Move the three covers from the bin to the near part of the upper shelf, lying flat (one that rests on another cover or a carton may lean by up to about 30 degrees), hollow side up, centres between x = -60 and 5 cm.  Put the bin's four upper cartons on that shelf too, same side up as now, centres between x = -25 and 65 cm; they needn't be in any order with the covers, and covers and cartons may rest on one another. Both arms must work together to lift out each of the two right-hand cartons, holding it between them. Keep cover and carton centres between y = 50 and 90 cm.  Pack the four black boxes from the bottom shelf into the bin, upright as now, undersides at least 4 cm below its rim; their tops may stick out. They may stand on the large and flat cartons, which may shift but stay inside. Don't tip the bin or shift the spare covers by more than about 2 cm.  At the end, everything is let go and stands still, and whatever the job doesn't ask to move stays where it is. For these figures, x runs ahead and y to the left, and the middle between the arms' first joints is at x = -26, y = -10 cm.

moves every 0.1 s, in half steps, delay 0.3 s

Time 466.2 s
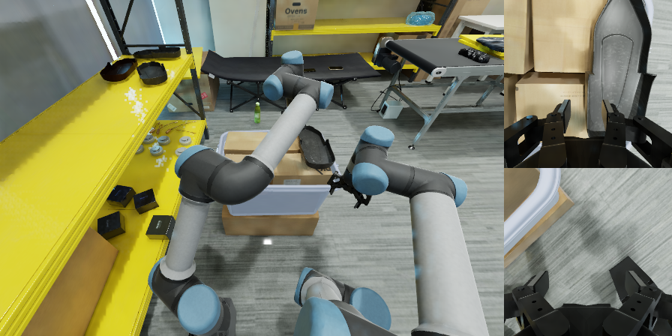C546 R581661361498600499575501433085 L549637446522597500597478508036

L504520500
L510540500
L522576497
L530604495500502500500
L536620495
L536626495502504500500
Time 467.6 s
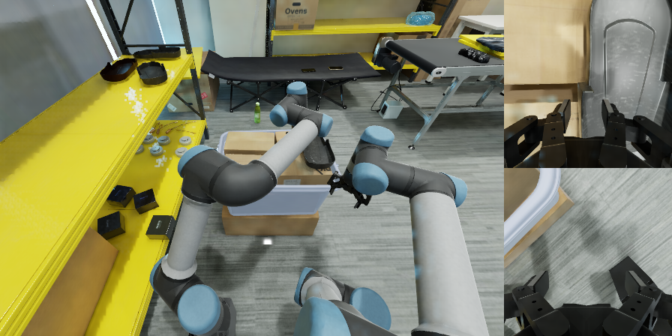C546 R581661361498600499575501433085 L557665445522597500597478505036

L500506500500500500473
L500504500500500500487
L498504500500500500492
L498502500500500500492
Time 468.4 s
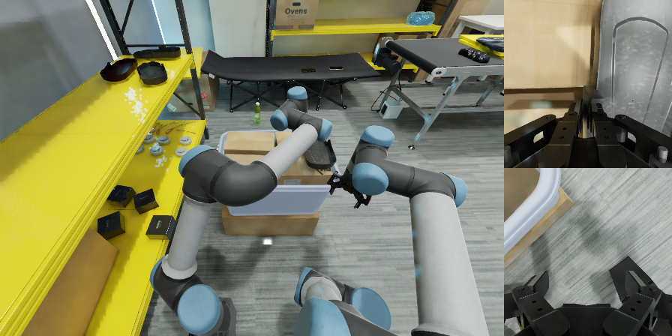C546 R581661361498600499575501433085 L558669445523597500597477505008

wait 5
L498494500
L498490500
L500484500
L500476500
L500468500
L502460502
L502454502
L502448502
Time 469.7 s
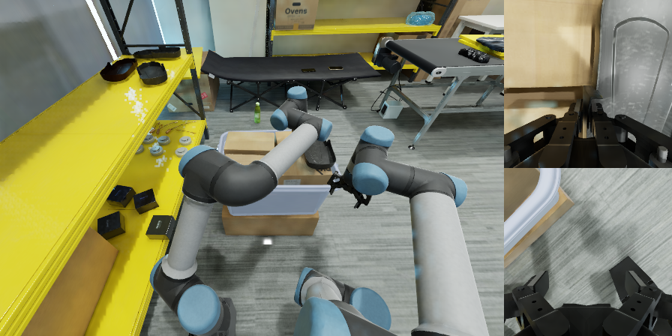C546 R581661361498600499575501433085 L558669445522598499597478505008

L502456502
L502466502
L502474502
L502480504
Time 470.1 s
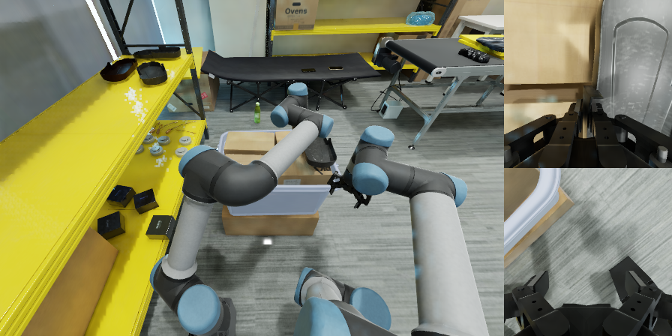C546 R581661361498600499575501433085 L558665445522598499597478505008

L502484502
L502490502
L502494502
hold
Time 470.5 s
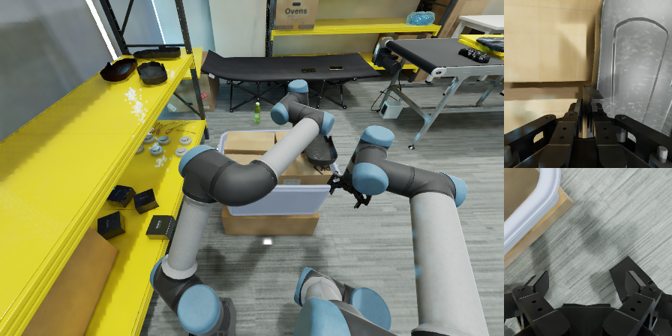C546 R581661361498600499575501433085 L558662445522598499597478505008

hold
hold
hold
hold
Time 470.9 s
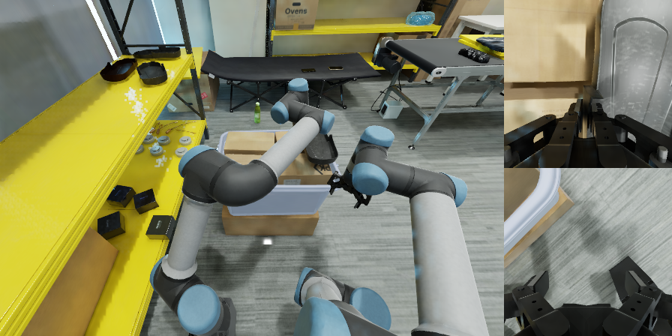C546 R581661361498600499575501433085 L558661445522597500597478505008

hold
hold
L500504498
L500504498
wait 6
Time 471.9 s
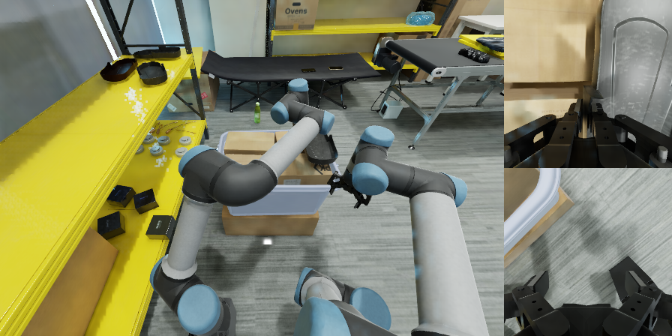C546 R581661361498600499575501433085 L558661445523597500597477505008

L496476500
L492454498
L468418491500494500492
L443390484500490500492
L395374464500482500492
L352368448500474500492
L315368433500466500492
L293374424500462500492
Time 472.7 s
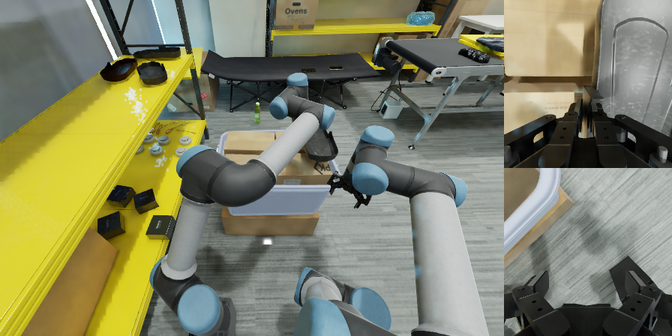C546 R581661361498600499575501433085 L555654444522597500597478507008

L279378417500458500492
L272380415500458500492
L270382413500456500492
L270382411500456500492
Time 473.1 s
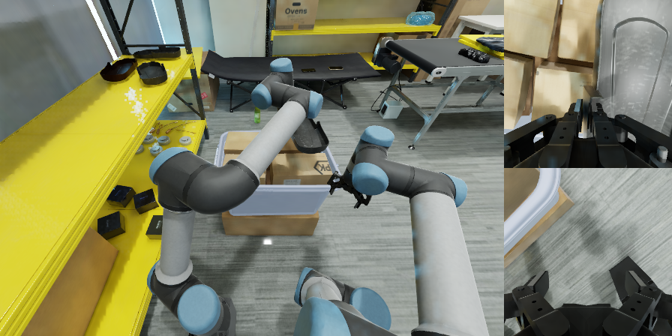C546 R581661361498600499575501433085 L535638437522597503596478519008

L270386411500454500492
L268388409500454500492
L268396407500450500492
L266402405500446500492
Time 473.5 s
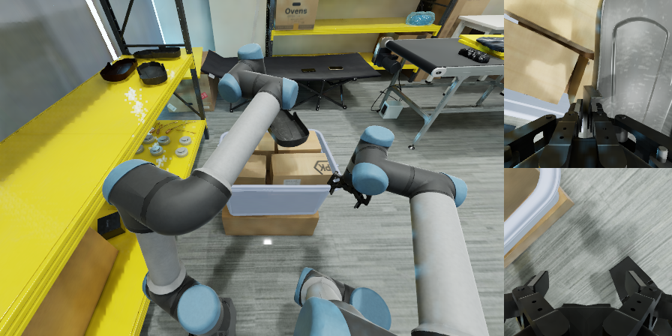C546 R581661361498600499575501433085 L508623427521597507591477536008

L264412401498440500492
L264420399498434500492
L262430397498428500492
L260440393498424500492
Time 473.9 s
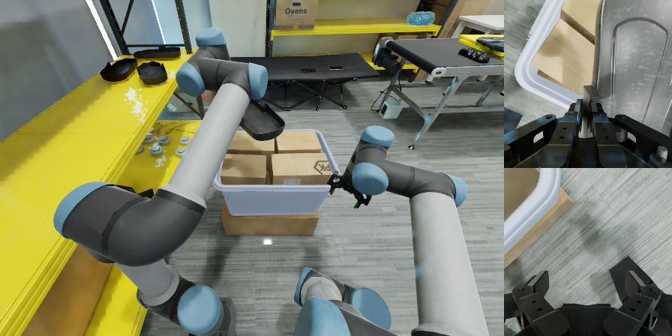C546 R581661361498600499575501433085 L480610416520597512581477553008

L258452391500418500492
L255460389500414500492
L255468385500408500492
L255474383500406500492
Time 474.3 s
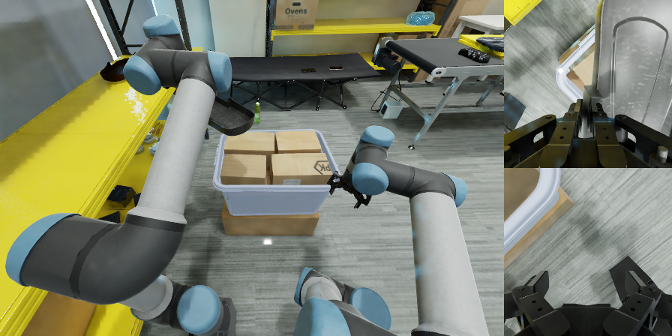C546 R581661361498600499575501433085 L455602406516597516566477572008

L253478384498404500492
L253480384498402500492
L255482383498400500492
L255482383500400500492
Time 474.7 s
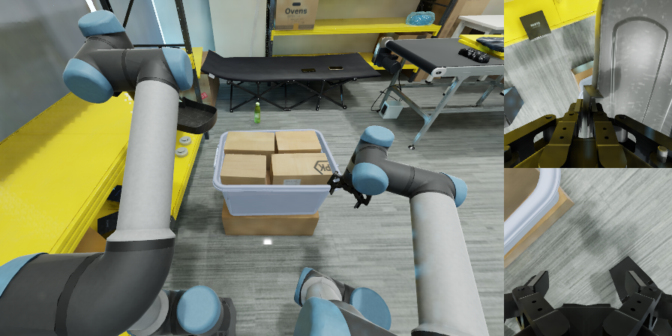C546 R581661361498600499575501433085 L426597393510597521536477590008

L257486387500398500492
L257488389500398500492
L260494393500396500492
L260496395500396500492
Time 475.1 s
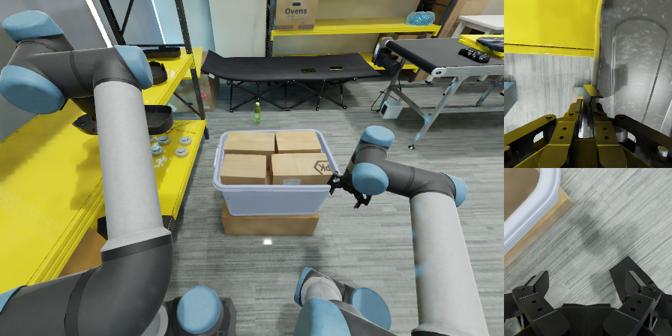C546 R581661361498600499575501433085 L393594378499597523492477597008

L262502399500394500492
L264506401500392500492
L268514405500390500492
L270518407500388500492
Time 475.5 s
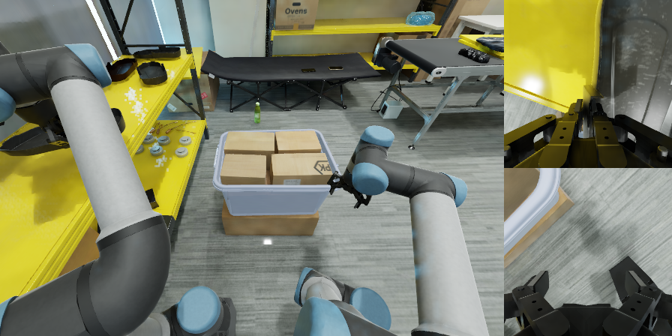C546 R581661361498600499575501433085 L364593365490597520452477585008

L280522415500392500492
L291524418500396500492
L319530429500410500492
L344536440498422500492
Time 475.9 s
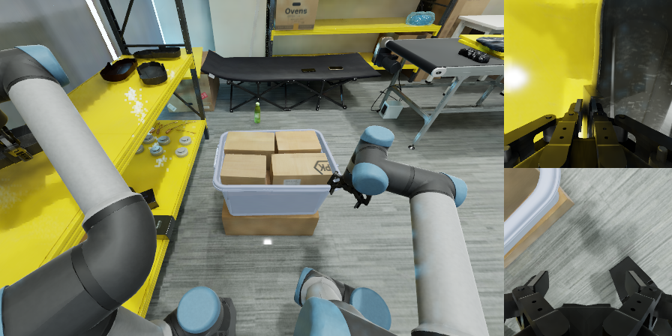C546 R581661361498600499575501433085 L337594354482597514420477555008

L376546453498440500492
L403554464498454500492
L429562475500468500492
L445566482500478500492
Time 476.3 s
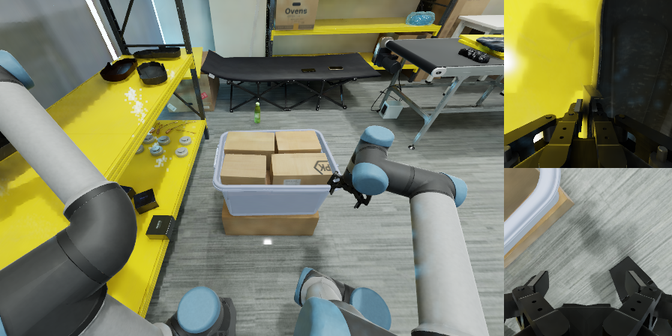C546 R581661361498600499575501433085 L315597345478597506405477520008

L462570489500486500492
L470574493500492500492
L480558497500496498528
L488540496500498500528
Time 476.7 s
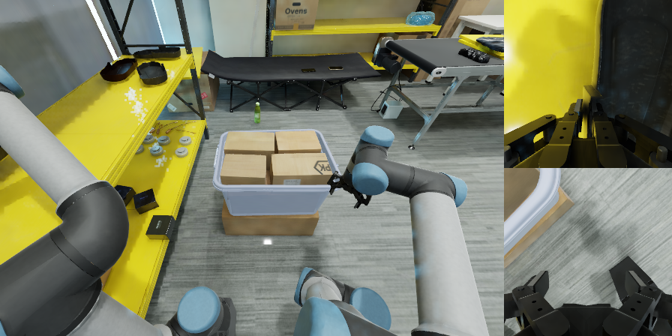C546 R581661361498600499575501433085 L305603342477597502403477505008

L492524496500498500528
L496512496500498500528
L498506496500498500522
L498504496500500500508
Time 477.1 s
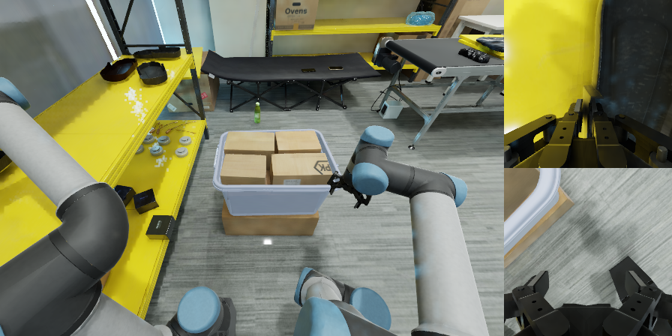C546 R581661361498600499575501433085 L303610342477597502403477503011

hold
hold
hold
hold
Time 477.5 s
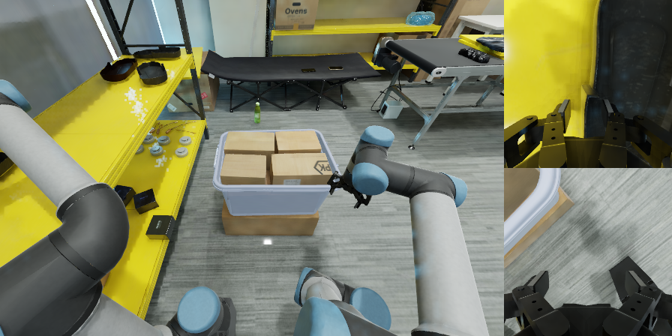C546 R581661361498600499575501433085 L302611341477597502403477502036

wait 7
L506476502
L512452502
L530416505498504500500
L544388508498508500500
L587392525494526502540
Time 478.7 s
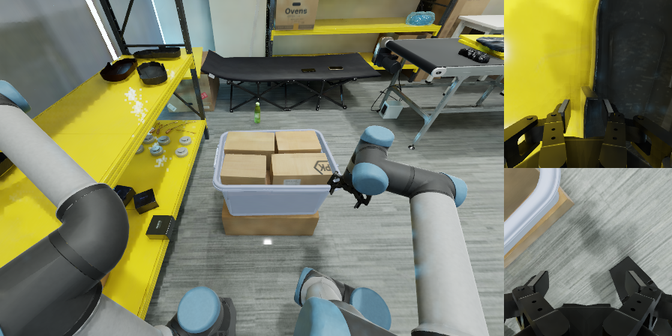C546 R581661361498600499575501433085 L302611341477597502403477503036

L624406541492544504540
L664436558490562506540
L693456571488578508540
L711476578488586510540
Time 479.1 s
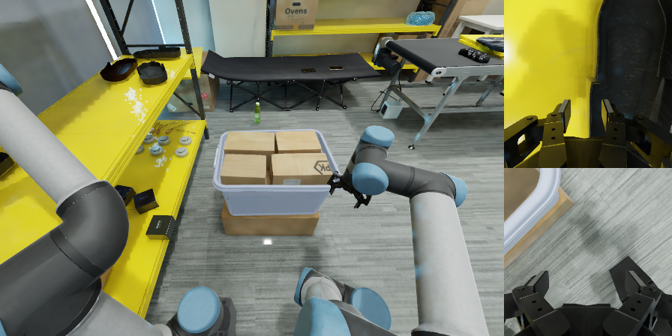C546 R581661361498600499575501433085 L308599342477597502403477507036

L721488581486592511526
L726498585488594512512
L728504587488596512509
R502496506502492498460 L728510589493596514500
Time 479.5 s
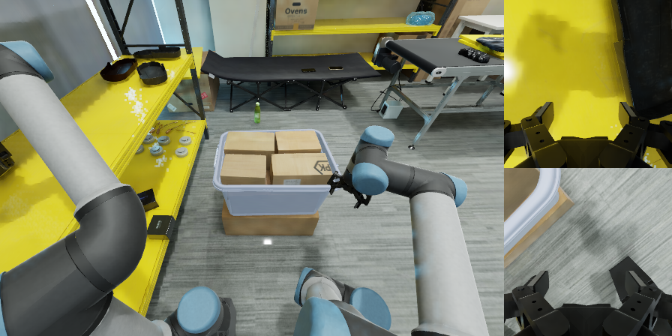C546 R581661361498600499575501433085 L330592350475597505410475536075

R504492510502486496460 L726514591493598516500
R507486522504470494460 L726518593495596516500
R511480532506458492490 L724520595497596518500
R516472545508438488460 L724522597499596518500
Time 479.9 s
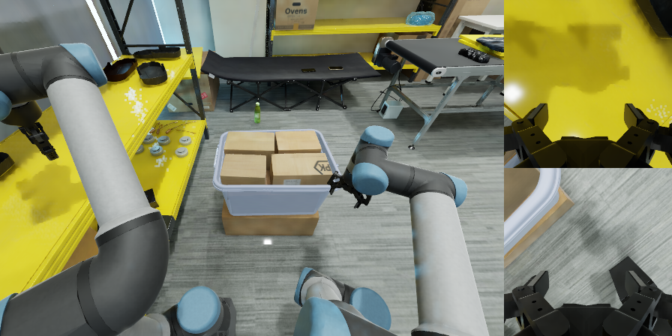C546 R581661361498600499575501434085 L357592361473596511433473569085

R520464557511424484460 L724526599501596518500
R523460573513406479460 L724528599501596518500
R525456587515392475460 L726530599503596518500
R526458601517380473464 L726532599503596518500
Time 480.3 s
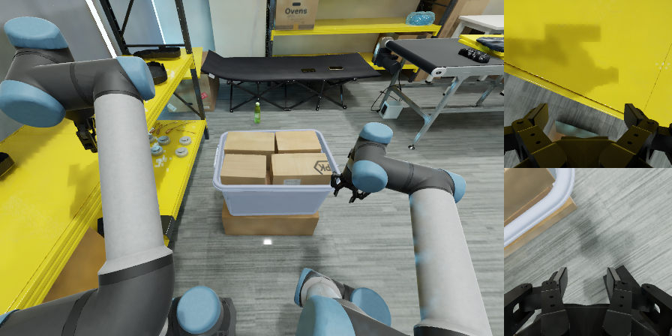C546 R582659364501600501585500447045 L384594373473594521467471590085

R526462611519372471478 L726534599503596518500
R525472623519368471491 L724540599503594518500
R523480629519364469495 L722546597503592518500
R520494641519364469500 L720556593505586516500
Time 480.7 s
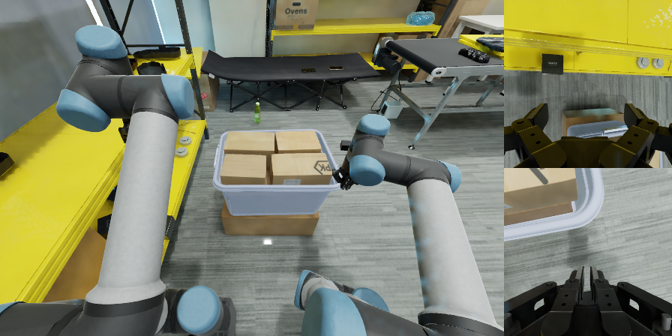C546 R585655372507599508598495480009 L408597383476592531502469595085

R516506649519364469500 L718566592505582514500
R512520658519364469500 L714578588505576514500
R508530664519366471499 L710590586504572512500
R506534656519374473499 L705602582504568512500
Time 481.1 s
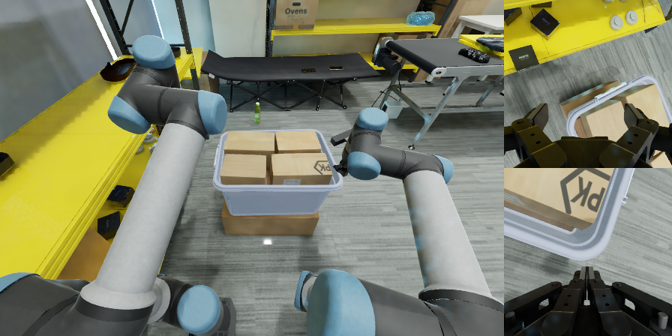C546 R588652387511597521592483534001 L435601395484590540540469586085

R504536648517384475499 L703614580506564510500
R505532630515400477499 L699626576506558508500
R504528612513414479499 L697638572506554506500
R504522590511432484499 L693646571506550506500
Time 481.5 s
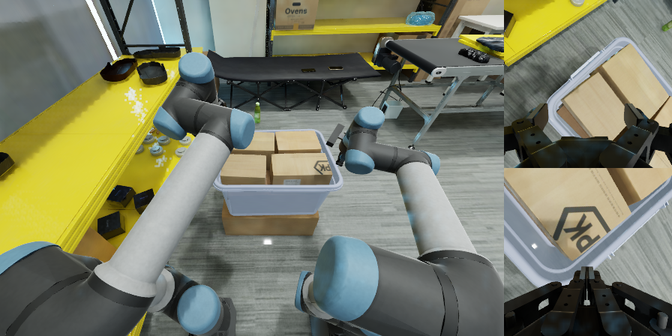C546 R589655408506594535552468579001 L463611407494588546569470566085

R503518572510446488499 L691652567506548506500
R502512548506464492499 L689656567506546506500
R503508530504478496499 L689658565506546504500
R503504518502488498499 L679652561506542504500
